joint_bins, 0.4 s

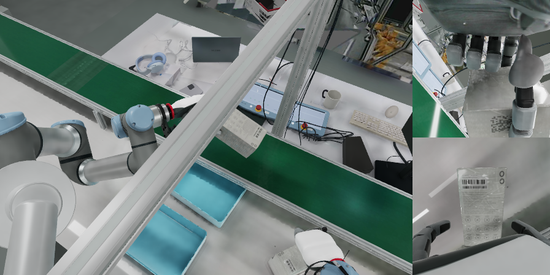R joints 41 -66 138 -253 -89 -124, 429 -246 222, 0 -1 -100, 55 84 -1, 99, tips -28 59 215, -29 180 214, -33 93 138, -54 91 136, -77 93 132. L joints -54 -126 -132 63 85 30, 601 209 450, 8 -95 -30, 100 6 7, 90, tips 5 73 206, 5 184 205, 21 107 131, 41 110 127, 63 116 119. Camera 19 -113 1278, 48 33 -82, 56 -83 0

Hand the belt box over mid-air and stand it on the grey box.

128 128 128 128 128 128 255 128 128 128 128 128 128 128 128 128 128 128 128 128 128 128 135 128 123 125 122 109 106 128 128 128 128 128 128 128 128 128 128 128 128 128 128 128
